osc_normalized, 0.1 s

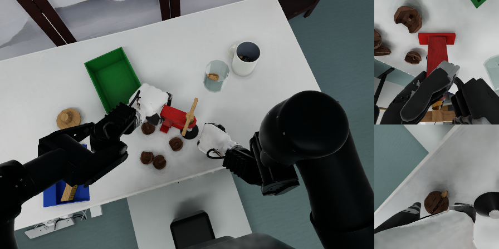R 314 -142 35, -1 -27 -96, 67 71 -21, 57, tips -18 129 189, -12 192 187, -25 143 149, -46 147 143, -68 151 138. L 435 -16 97, -28 -40 -87, 80 -60 1, 37, tips 44 115 189, 44 188 193, 49 130 148, 69 135 140, 89 138 129. Camera 191 -17 810, 26 -7 -96, -26 -96 0

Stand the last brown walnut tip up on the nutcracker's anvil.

[-0.002, -0.002, -0.021, 0.000, 0.000, 0.000, -0.32, 0.000, 0.000, 0.000, 0.000, 0.000, 0.000, 0.000, 0.000, 0.000, 0.000, 0.000, 0.000, 0.000, 0.000, 0.000, 0.000, 0.000, 0.000, 0.000, 0.000, 0.000, 0.64, 0.000, 0.000, 0.000, 0.000, 0.000, 0.000, 0.000, 0.000, 0.000, 0.000, 0.000, 0.000, 0.000, 0.000, 0.000]
